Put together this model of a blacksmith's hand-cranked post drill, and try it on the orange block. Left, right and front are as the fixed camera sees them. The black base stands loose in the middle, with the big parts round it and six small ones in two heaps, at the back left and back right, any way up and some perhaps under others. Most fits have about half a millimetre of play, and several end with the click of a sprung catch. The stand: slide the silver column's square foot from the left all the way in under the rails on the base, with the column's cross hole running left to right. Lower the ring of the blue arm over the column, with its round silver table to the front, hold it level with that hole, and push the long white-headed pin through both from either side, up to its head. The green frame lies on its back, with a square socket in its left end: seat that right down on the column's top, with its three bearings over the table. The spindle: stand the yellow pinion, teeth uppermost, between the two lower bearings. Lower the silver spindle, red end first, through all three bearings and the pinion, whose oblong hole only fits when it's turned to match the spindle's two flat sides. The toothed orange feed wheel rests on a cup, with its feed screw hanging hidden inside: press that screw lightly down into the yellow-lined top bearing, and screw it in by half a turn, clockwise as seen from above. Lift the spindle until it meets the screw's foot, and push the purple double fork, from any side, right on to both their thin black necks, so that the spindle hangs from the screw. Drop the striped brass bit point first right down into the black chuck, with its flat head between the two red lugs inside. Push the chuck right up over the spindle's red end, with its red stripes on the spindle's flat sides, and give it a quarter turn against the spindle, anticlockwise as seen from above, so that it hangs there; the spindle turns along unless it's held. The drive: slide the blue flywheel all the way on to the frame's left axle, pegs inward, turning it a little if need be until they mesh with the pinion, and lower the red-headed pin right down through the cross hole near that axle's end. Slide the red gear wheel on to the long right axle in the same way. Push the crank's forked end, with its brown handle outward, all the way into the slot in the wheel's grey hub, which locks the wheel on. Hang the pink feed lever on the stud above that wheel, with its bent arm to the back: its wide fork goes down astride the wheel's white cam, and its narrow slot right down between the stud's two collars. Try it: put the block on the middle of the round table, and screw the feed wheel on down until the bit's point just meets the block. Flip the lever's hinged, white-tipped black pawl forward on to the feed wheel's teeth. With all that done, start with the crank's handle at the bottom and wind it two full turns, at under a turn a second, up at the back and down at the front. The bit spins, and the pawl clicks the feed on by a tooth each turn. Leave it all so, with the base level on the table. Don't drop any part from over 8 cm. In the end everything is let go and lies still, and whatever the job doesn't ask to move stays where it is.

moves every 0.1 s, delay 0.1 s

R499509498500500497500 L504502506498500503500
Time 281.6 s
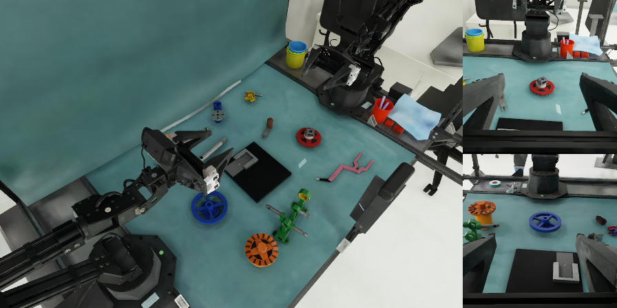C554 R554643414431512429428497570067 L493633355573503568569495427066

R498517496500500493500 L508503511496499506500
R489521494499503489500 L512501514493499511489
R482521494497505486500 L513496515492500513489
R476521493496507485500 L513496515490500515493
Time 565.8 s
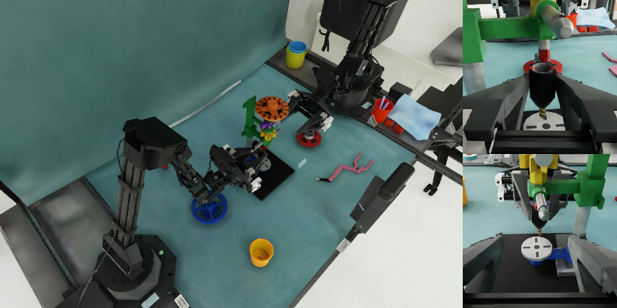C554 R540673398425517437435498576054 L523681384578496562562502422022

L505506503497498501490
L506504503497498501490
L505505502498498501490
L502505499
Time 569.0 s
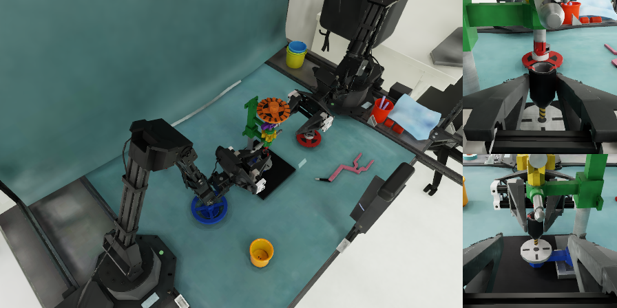C554 R540673398425517437435498576054 L525684384578500563563503422022

L502493503
L502492503
L502492503
L502492503
L502492503
L502492503
L501492503
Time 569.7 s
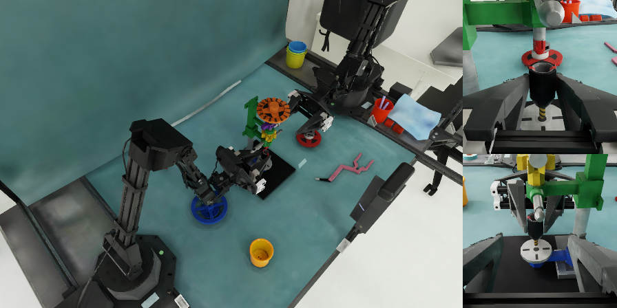C554 R540673398425517437435498576054 L525684385578500563563503422022

L501493502
L500497501
L500498501
hold
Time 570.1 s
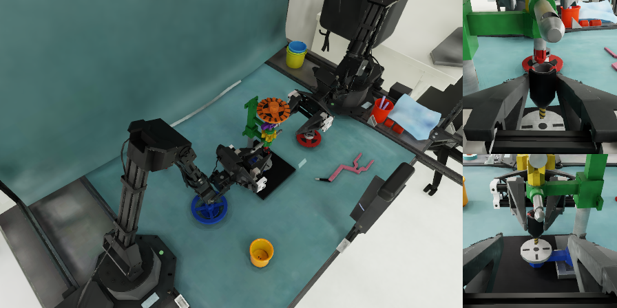C554 R540673398425517437435498576054 L525683385578499563563503422022

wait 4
L499501501
L500503502500500499490
L500501502
L499500501
hold
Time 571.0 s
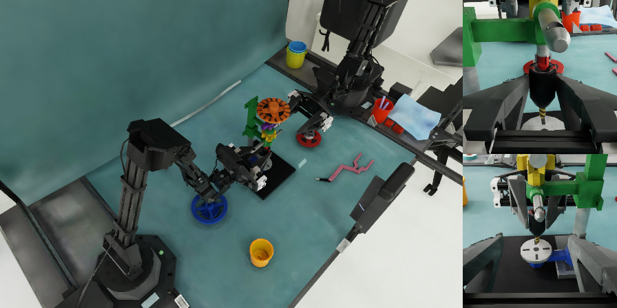C554 R540673398425517437435498576054 L525681386578497563563502422022

L499503500
L499502500
L499502500
L499502499
hold
L499502499
L499501498498500502490
L498501496497499504490
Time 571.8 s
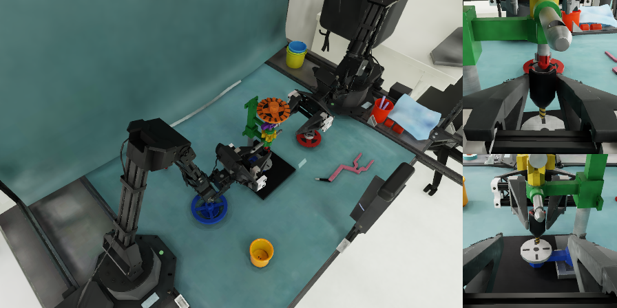C554 R540673398425517437435498576054 L525682386578498563563502422022

L497498495498500503490
L498496494
L499495495
L500494496
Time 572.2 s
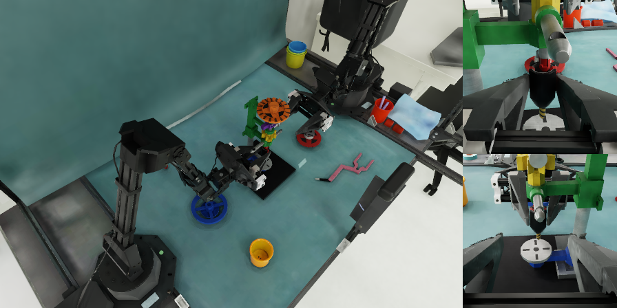C554 R540673398425517437435498576054 L525680385577501563563503423022

L500495497
L500495497
L500494497
L501493498
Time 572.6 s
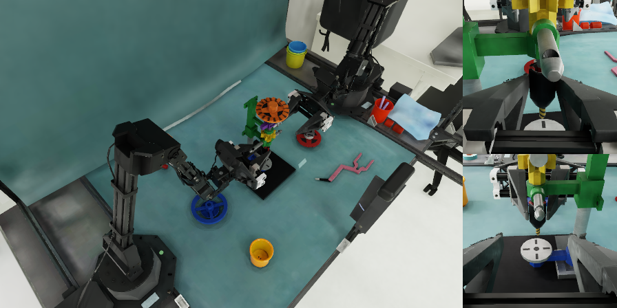C554 R540673398425517437435498576054 L525678385578501563563503422022

L502494499500500499490
L502494500501500499490
L503494500502500498490
L503494500
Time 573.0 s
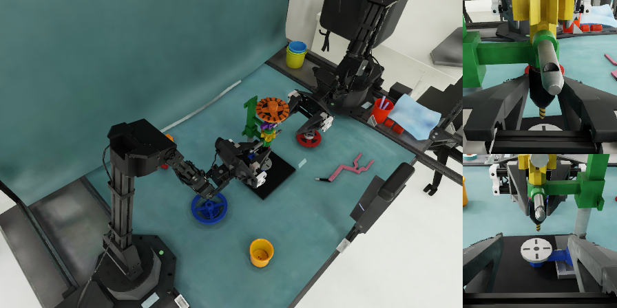C554 R540673398425517437435498576054 L525676385577500563563502423022

L502496500
L503498500
L503496500
L503498500
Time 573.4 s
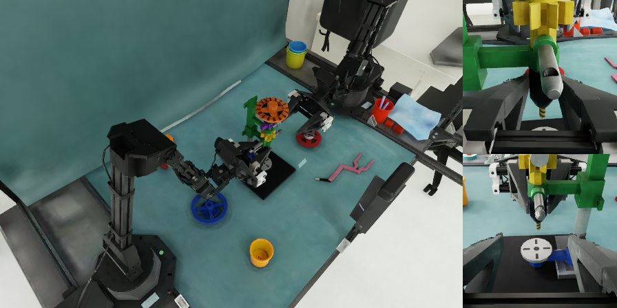C554 R540673398425517437435498576054 L525676385577499564564502423022

L503498500
L502498500
hold
hold
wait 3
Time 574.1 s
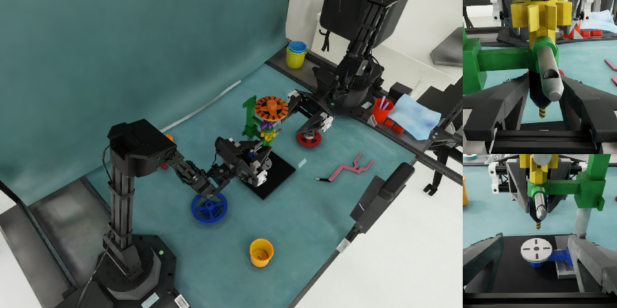C554 R540673398425517437435498576054 L525675385577498564564502423022

hold
R496489499499499500500
R491479497497498499500
R483467492496498499500
R477464488497498499500
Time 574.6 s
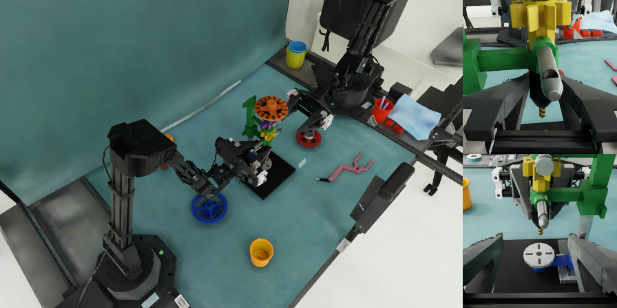C554 R538668397426518435433500575054 L525675385577498564564503423022

R476477484
R477490484500499500500
R482498487
R485499488
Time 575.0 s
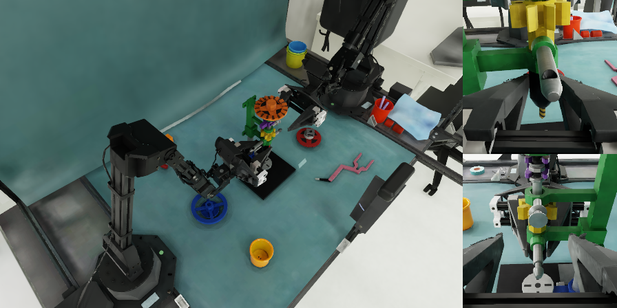C554 R531663391428518433432500573054 L525675385577498564564503423022

R486499490
R487498491
R488498494
R490497494
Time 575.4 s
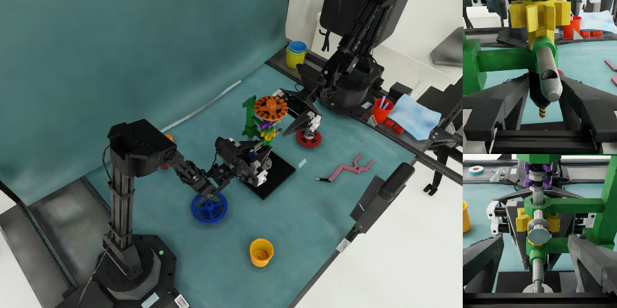C554 R528664388428518433432500573054 L525675385577498564564503423022

R492498494
R492498494
R493498493
R494497494
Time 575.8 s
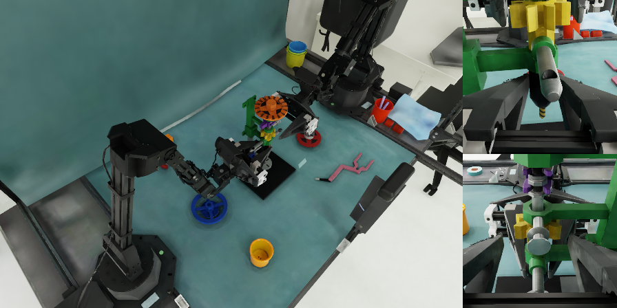C554 R525664386428519433432500573054 L525675385577498564564503423022

R496496496
R498496498
R499495499499500501477
R498495499499500501477
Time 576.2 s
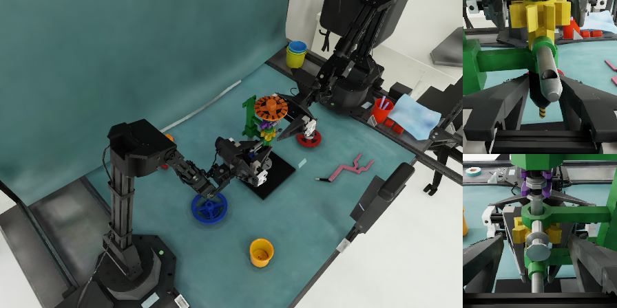C554 R524664386428519433432500574044 L525675385577498564564503423022

R499495499499500501487
R499496499499500501494
R499497499499500501494
R499496499499500501494
R499497499499500501504
R499497499
R499497499
R499498499
R499498500
hold
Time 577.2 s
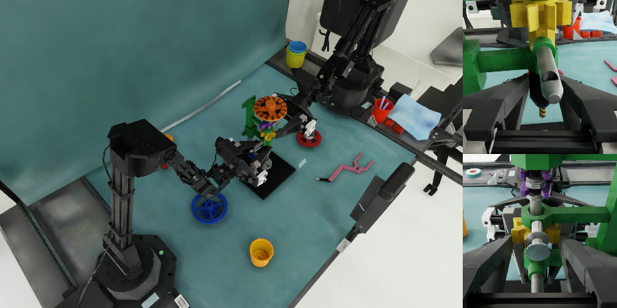C554 R524664385428518433432500574038 L525675385577498563563503423022

R500497499
hold
R500498500
R500499500 L499504499499496500490
R502500498500501500500 L497509498498492499490
R501501499 L498507499498487498490
R502501498500502500500 L499505500498484498490
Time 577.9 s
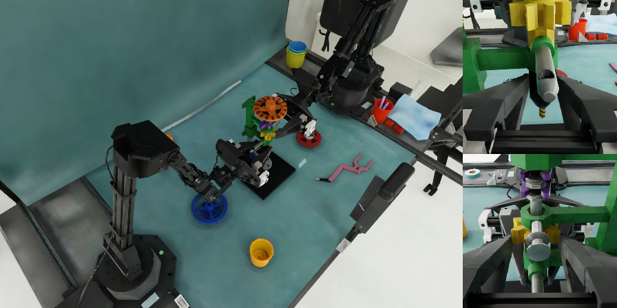C554 R524664385427518434433501574038 L525676385572497570570501428022

R502500498500502500500 L499502500499481499490
R502501498500503500500 L499500500500480499490
R502500498500503500500 L499500500499480500490
R503500498500503500500 L498501500499479500490
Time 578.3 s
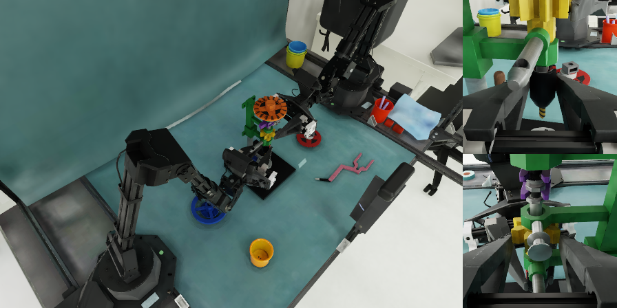C554 R524664385424518437436501577038 L525676386553497585585501447022

R503501498501503500500 L498500500499479499490
R502501498501503500500 L498501499499479499490
R502501498501503500500 L497501500499478499490
R502500498500504500500 L497501500499478500490
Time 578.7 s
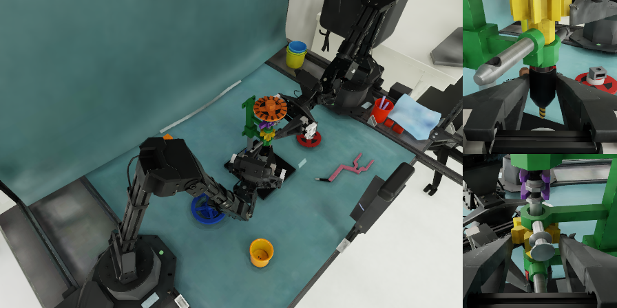C554 R524664385422518441440500580038 L524676386529497596596500471022

R502501498500504500500 L498501500499479500490
R502500498500503500500 L498502499499479500490
R503501498500503500500 L498502499499479500490
R503500498500503500500 L499502499499479500490
